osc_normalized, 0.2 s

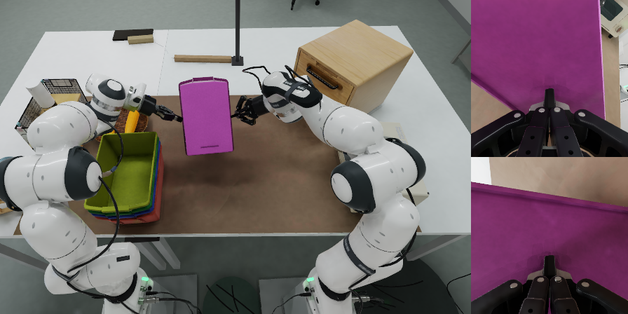R 596 -27 225, 15 79 -59, -70 -34 -63, 1. L 580 198 226, -1 -82 -57, -84 -31 45, 0. Camera -192 -17 1078, 56 -1 -83, -2 -100 0

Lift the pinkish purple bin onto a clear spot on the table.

[-0.236, -0.111, 0.029, -0.038, -0.295, 0.088, 0.99, -0.246, -0.115, 0.030, 0.035, -0.296, -0.070, 1.00]
